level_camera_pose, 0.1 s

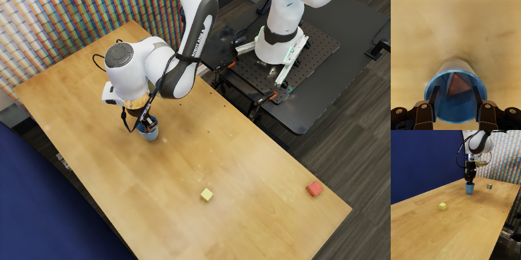R -169 806 432, 1 100 1, -64 0 77, 41. Camera 892, 0 89 45, 100 0 0
R458701358501600501436500577041

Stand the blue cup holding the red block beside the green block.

R457700358500600500436500577042
